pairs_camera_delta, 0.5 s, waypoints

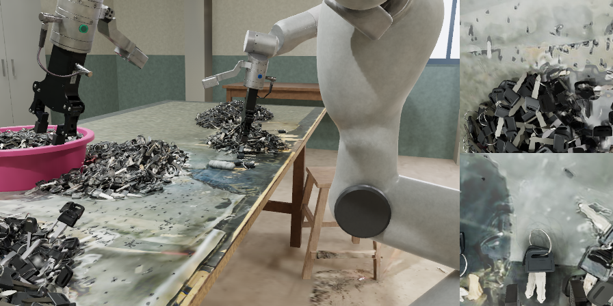R 40 -52 1219, -18 96 21, -8 -23 97, 36. L -278 -37 664, -36 87 34, 79 47 -38, 36. Camera 294, 1 -97 -23

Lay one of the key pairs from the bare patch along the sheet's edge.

R: position x=+7 y=+8 z=+4 rotation rx=-0.1 ry=+1.7 rz=+0.1 grip=-1 | L: position x=+0 y=+0 z=+0 grip=+1
